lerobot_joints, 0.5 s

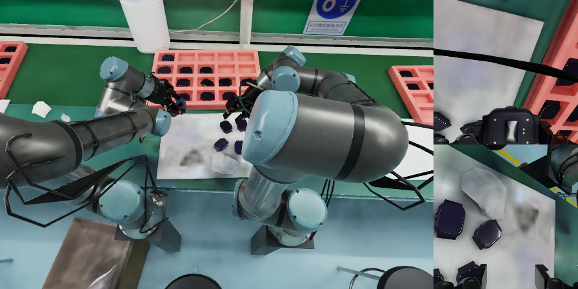R joints 79 -91 126 -99 -58 -31, 353 -47 125, -26 59 -76, -13 76 64, 56. L joints 71 -97 142 -160 -114 52, 401 149 132, 23 -52 -82, 96 27 10, 61. Camera -185 -14 930, 47 2 -88, 4 -100 0
{"right_j1.pos": 79.3, "right_j2.pos": -91.0, "right_j3.pos": 125.5, "right_j4.pos": -98.7, "right_j5.pos": -57.7, "right_j6.pos": -31.2, "right_grip.pos": 64, "left_j1.pos": 71.2, "left_j2.pos": -96.9, "left_j3.pos": 142.5, "left_j4.pos": -160.5, "left_j5.pos": -114.4, "left_j6.pos": 51.9, "left_grip.pos": 70}

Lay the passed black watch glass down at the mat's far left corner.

{"right_j1.pos": 83.6, "right_j2.pos": -97.3, "right_j3.pos": 132.5, "right_j4.pos": -112.0, "right_j5.pos": -67.4, "right_j6.pos": -18.2, "right_grip.pos": 64, "left_j1.pos": 68.5, "left_j2.pos": -96.8, "left_j3.pos": 138.8, "left_j4.pos": -147.9, "left_j5.pos": -106.0, "left_j6.pos": 56.3, "left_grip.pos": 24}
